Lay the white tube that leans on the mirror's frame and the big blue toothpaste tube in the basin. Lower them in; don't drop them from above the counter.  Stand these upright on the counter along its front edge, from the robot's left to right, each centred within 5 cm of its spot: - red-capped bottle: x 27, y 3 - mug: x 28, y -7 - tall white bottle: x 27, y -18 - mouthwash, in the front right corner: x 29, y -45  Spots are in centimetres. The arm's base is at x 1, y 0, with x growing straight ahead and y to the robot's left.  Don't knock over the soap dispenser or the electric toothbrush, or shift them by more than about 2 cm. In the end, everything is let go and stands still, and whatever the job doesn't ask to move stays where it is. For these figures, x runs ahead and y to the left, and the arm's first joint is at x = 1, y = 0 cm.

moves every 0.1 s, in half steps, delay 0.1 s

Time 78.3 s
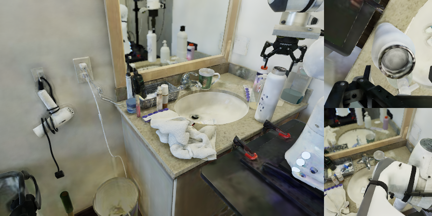C531 R620569441500600501411499546086e606457330

hold
hold
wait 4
R502498496
hold
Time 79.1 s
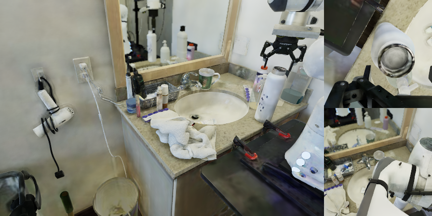C531 R620569441500600501411500546086e606457331

hold
hold
hold
hold
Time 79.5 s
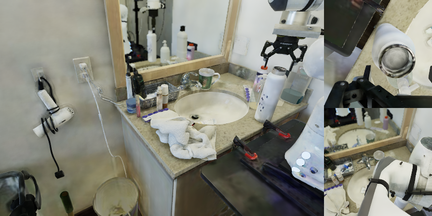C531 R620569441500600500411500546086e606457330

hold
R499470501
R497438503
R481416527503504497460
R465406547507510496460
R451442562510516494460
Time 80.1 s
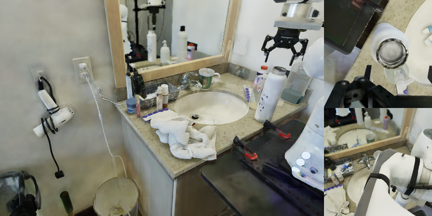C531 R618560444499600500411499546075e606457330

R441482569510520494465
R435516571507520493474
R431536579509520495483
R432546587510522496492
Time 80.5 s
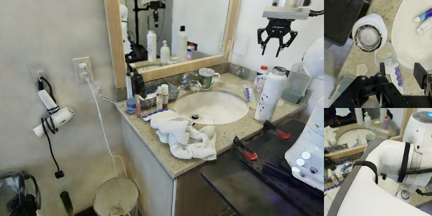C531 R611556452503600505415500552040e605456335

R435548590512522495500
R438548590512522495500
R438546590512522495500
R436546591512522495500
